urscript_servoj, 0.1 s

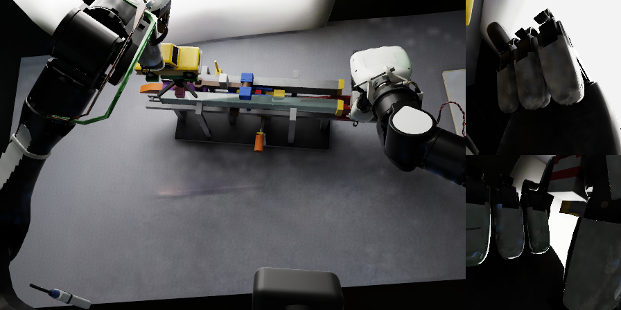R joints -17 -61 54 -76 -47 29, 471 -115 122, 1 65 -76, -100 3 2, 27, tips 48 99 69, 50 47 74, 23 76 8, 36 74 -7, 49 74 -22. L joints -28 -57 61 38 63 37, 484 228 303, -3 -35 -94, 100 -1 -2, 49, tips 26 -117 65, 26 -43 69, 13 -81 2, 28 -79 -10, 44 -78 -23. Camera 142 22 852, 28 12 -95, 7 -99 -11
servoj([-0.3007, -1.0572, 0.9501, -1.3308, -0.8153, 0.4977]) # right
rq_move(181) # right
set_thumb([0.048, 0.099, 0.069]) # right
set_index([0.050, 0.047, 0.074]) # right
set_middle([0.023, 0.076, 0.008]) # right
set_ring([0.036, 0.074, -0.007]) # right
set_little([0.049, 0.074, -0.022]) # right
servoj([-0.4904, -1.0005, 1.0679, 0.6714, 1.1017, 0.6519]) # left
rq_move(126) # left
set_thumb([0.026, -0.117, 0.065]) # left
set_index([0.026, -0.043, 0.069]) # left
set_middle([0.013, -0.081, 0.002]) # left
set_ring([0.028, -0.079, -0.010]) # left
set_little([0.044, -0.078, -0.023]) # left

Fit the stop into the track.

servoj([-0.3106, -1.0648, 0.9492, -1.3452, -0.8292, 0.5154]) # right
rq_move(255) # right
rq_move(111) # left
